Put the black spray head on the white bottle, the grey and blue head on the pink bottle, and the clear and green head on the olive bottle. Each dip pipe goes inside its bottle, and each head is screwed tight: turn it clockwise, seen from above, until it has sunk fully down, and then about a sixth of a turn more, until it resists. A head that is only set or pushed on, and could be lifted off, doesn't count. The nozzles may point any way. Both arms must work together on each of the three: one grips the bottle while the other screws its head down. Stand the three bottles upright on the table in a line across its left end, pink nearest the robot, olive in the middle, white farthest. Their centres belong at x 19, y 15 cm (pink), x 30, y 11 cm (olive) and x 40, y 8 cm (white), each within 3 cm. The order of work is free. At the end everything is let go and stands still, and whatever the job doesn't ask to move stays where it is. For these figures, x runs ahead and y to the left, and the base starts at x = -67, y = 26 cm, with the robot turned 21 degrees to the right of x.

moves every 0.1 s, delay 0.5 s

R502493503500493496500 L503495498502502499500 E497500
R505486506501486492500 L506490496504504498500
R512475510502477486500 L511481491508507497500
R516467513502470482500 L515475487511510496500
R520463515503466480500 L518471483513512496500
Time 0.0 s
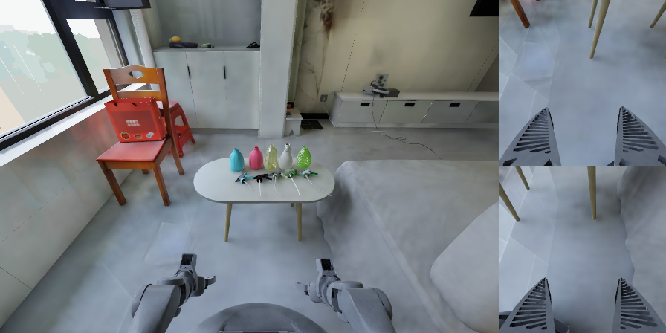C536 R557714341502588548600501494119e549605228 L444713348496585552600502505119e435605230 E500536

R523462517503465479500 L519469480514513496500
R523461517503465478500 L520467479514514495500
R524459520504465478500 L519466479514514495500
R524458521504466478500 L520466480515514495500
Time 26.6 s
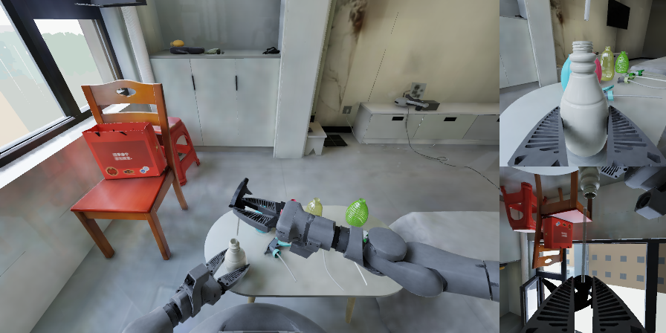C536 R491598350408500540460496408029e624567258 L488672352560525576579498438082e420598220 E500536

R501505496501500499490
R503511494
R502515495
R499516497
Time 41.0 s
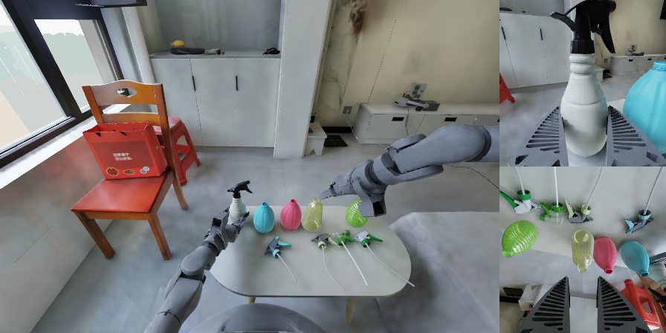C536 R569624385482582554403495475050e629526275 L486671406531526592595498469079e438604256 E500536

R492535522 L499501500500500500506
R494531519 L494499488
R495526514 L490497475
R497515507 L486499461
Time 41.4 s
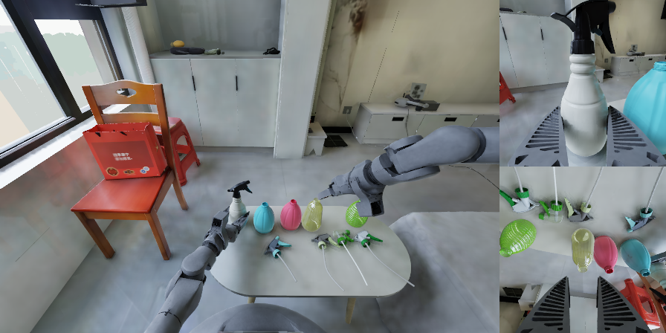C536 R569626388482582554403495475050e628526277 L486671407530525592595498469091e438604256 E500536

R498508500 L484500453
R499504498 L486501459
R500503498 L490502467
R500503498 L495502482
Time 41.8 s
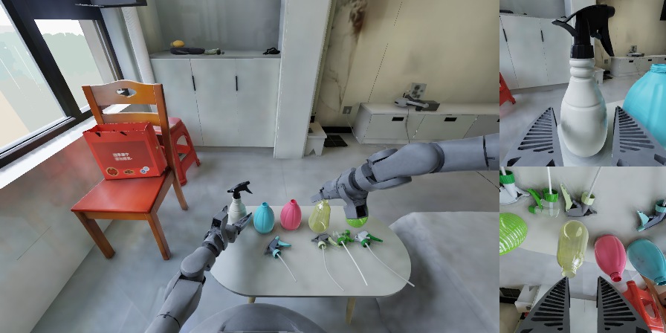C536 R567637396482582555403496474050e624528286 L485670404530525592595498469106e437604253 E500536

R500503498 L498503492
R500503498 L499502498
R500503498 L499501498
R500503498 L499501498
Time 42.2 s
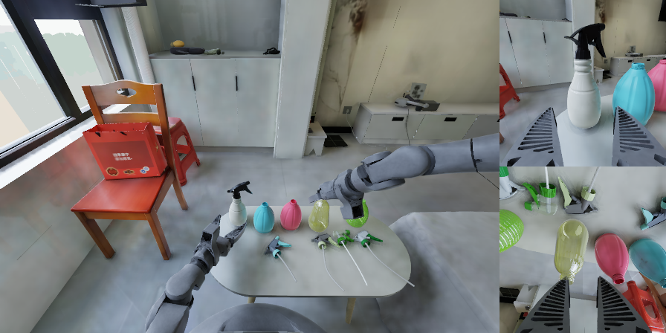C536 R566639398482582555404496474050e622529289 L480668390530525592595498469106e434605238 E500536

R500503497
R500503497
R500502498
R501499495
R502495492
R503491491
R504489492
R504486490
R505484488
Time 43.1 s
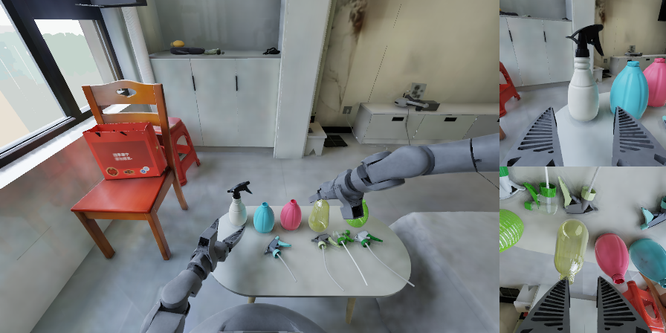C536 R566639397482582555404496474050e622529288 L479669387530525592595498469106e433604234 E500536

R504489493
R503496498
R502500500
R502501499
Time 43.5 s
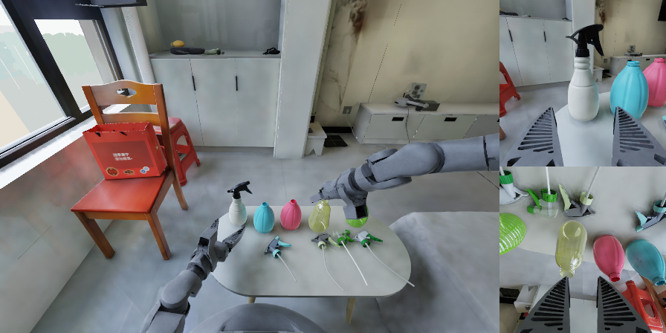C536 R566636394482582554404496474050e624528286 L479669387530525592595498469106e433604234 E500536

hold
hold
hold
hold
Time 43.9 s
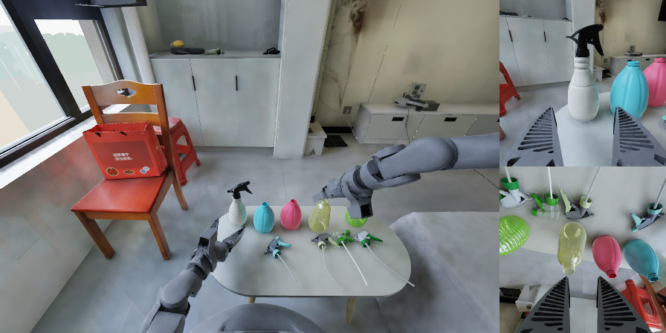C536 R567632392482582555403495474050e626527282 L479669387530525592595498469106e433604234 E500536

R510503500 L499500486501503500514
R519505499500502500500 L498500472501505500514
R519511504 L496499451500509500508
R514516509 L496499436500512500500
R506519510 L494500428500513501500
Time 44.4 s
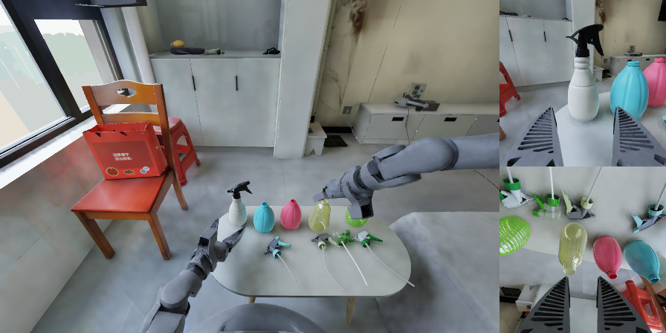C536 R567632392482582554404496474050e626527282 L479669387530525592595498469106e433604233 E500536

R499517510 L495501426499514501500
R496510507 L496501429499513501500
R497503503 L496501433500512501500
R498500501 L497501449500509500500
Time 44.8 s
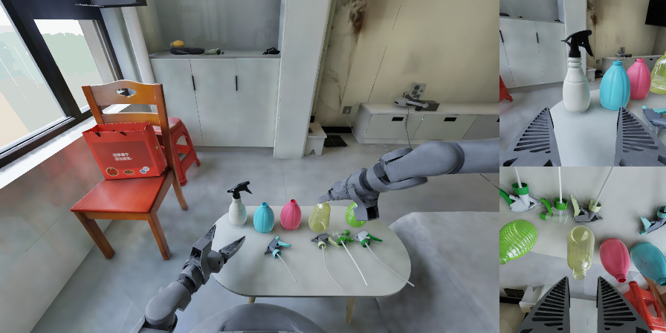C536 R573635392483582555403496475050e627528281 L478668374539524589592497461118e428601225 E500536

R498499502 L497501465500506500500
R498499502 L499502482500503500500
R498499502 L499502493
R498499501 L500502499
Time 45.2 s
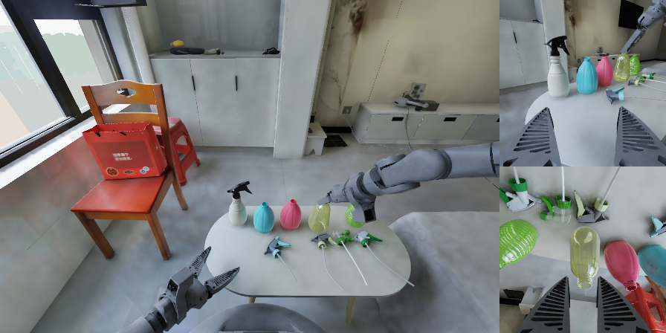C536 R574641395484582555403497475050e625529284 L476667347554525580583498445118e418593212 E500536

L500501499
hold
hold
R499500500500501500460
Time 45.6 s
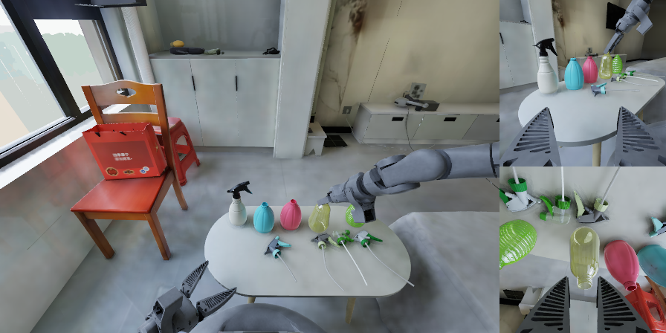C536 R574641395483582555403497475050e625530284 L475667335560524576579498439118e414589207 E500536

R500500500500501500460
R500500500500500500468
R500501500500500500477
R500501500500500500477
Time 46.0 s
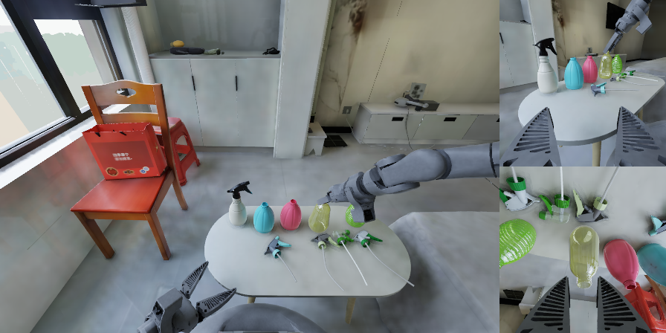C536 R574640395483582555403496476050e625530284 L475667335560524576579498438118e414589207 E500536

R500500500500500500477
hold
hold
R500488500
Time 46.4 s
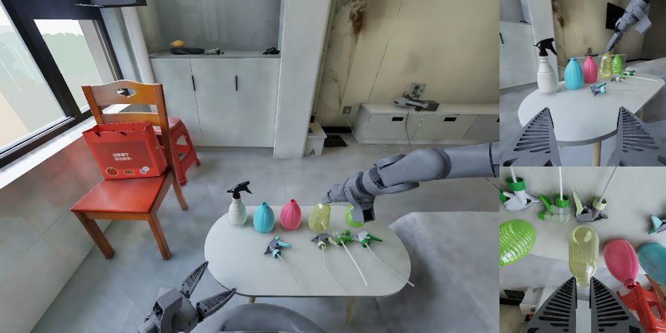C536 R574640395483582555403496476024e625529284 L475667335560524576579498438118e414589207 E500536

R500475500
R501460494500499500490
R501451489500497500490
R491463470500492500490
R481478454500488500490
R461490456500487500490
R446494468500487501490
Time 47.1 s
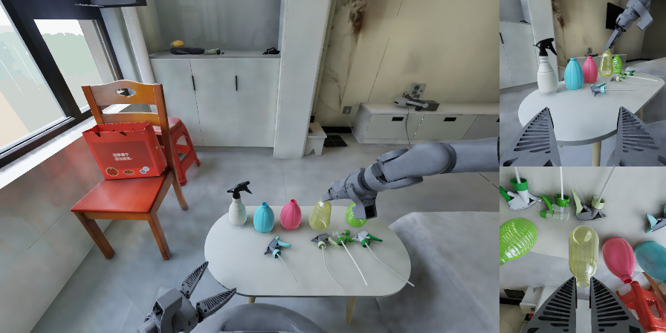C536 R573634394483582555403496476024e626528281 L475667335560524576579498438118e414589207 E500536

R438499473500487500490
R436501474500487500490
R434502474500487500490
R435503473500487500490
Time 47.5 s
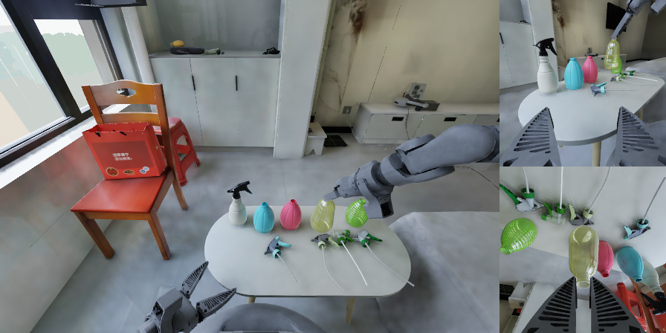C536 R567623381477582552407496464024e630526272 L475667335560524576579498438118e414589207 E500536

R434503472499487500490
R435504472499487500490
R435504473499487500490
R435504471499487500490
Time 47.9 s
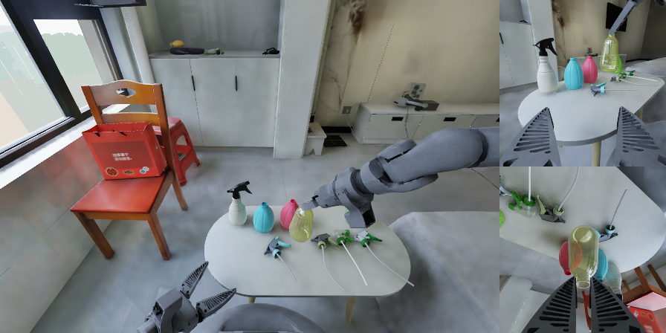C536 R543622371468582547415496448024e628524278 L475667335560524576579498438118e414589207 E500536

R436506472499487500490e466508538
R437509472499487500490e462512536
R455527476498490499490
R469538483499493499490
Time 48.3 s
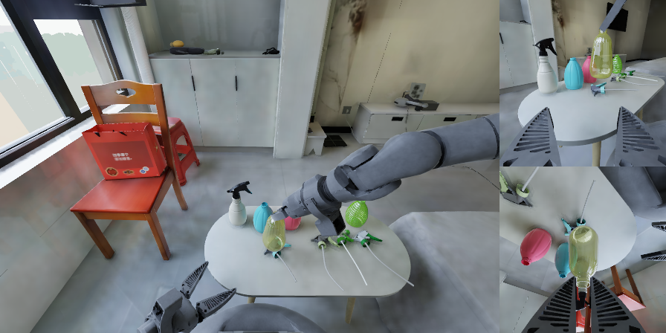C536 R517622362460582541425496434024e620520292 L475667335560524576579498438118e414589207 E500536

R485538492
R495537495
R501527499
R500518499
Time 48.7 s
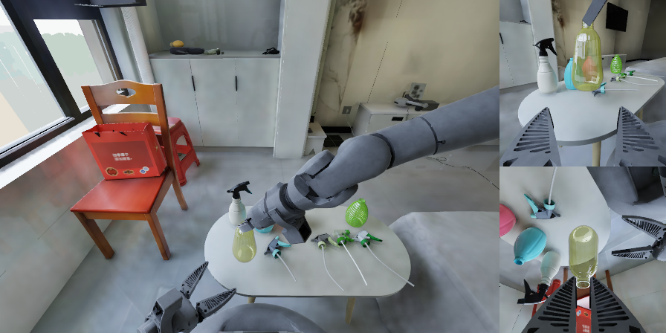C536 R491624352453582533437495422024e607523306 L475667335560524576579498438118e414589207 E500536

R500509500
R500505499
R501502500
R501501501
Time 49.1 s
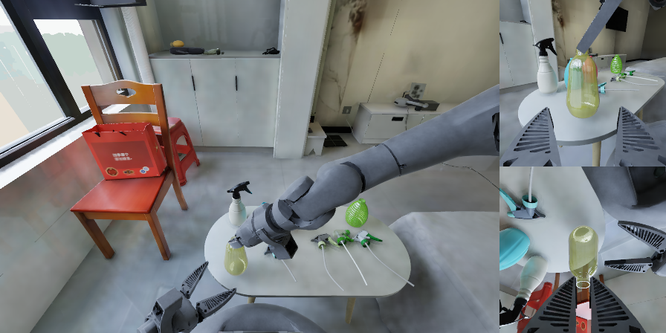C536 R485637350452582531441495420024e601530310 L475667335560524576579498438118e414589207 E500536

hold
hold
R501501501500500500530
R501501501500500500530
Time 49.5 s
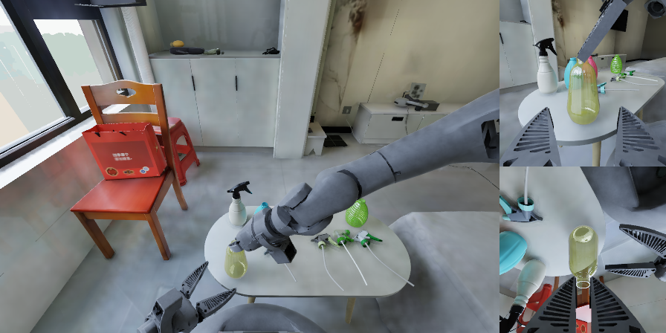C536 R485640349452582531441495420024e600532311 L475667335560524576579498438118e414589207 E500536

R501500500500500500527
R500500500500500500505
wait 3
R506489495
R512479491
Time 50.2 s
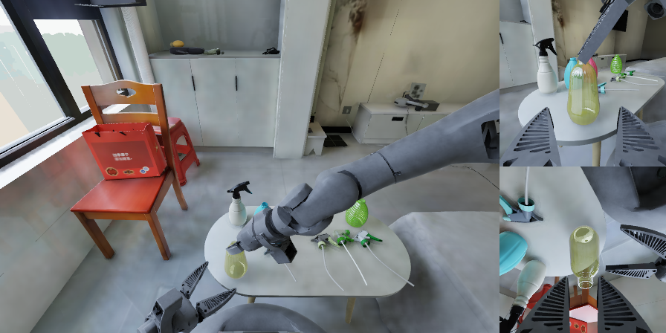C536 R486641350452582531441495420051e601532310 L475667335560524576579498438118e414589207 E500536

R529478495497505498500 L507504509
R543483500494510496500 L514507518
R556494510491515494500 L518508527499500501500
R564504516489518493500 L519508531
R568509520488520493500e518497483 L518506529
R567509519488520493500e514500486 L515505525
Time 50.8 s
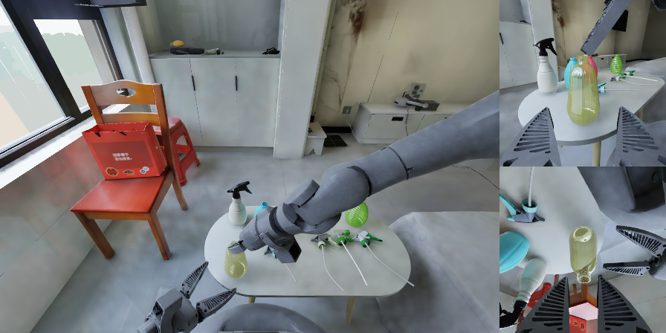C536 R489636347452582530440495420051e604529308 L475668335560524576579498438118e414589208 E500536

R567510519488519493500 L513504521
R566511520488518494500 L512504519
R566514519489517494500 L507502512
R565515519489516494500 L502500506
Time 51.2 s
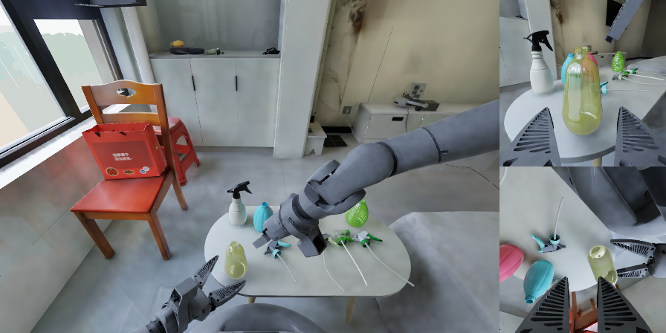C536 R511635350465590527424490435051e612524302 L483671343560526576579498438118e417594214 E500536

R563516518490515495500 L500500503
R562518518490515495500e494513506 L500500502
R562520516490515495500e490517510
R561522515489514495500
